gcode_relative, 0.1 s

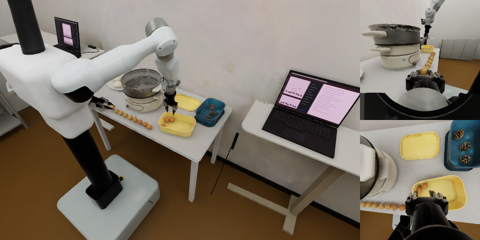R 501 -241 104, 11 12 -99, 7 -99 -12, 48. L 359 209 39, 33 -89 -31, -94 -35 0, 36. Camera -252 -836 913, 61 42 -68, 57 -82 0

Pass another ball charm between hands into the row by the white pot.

T1 G91 G1 X1.4 Y-1.2 Z0.0 A-0.3 B-0.3 C-0.4 S49.4
T2 G91 G1 X0.5 Y1.0 Z-2.4 A-0.1 B-0.1 C0.1 S23.6
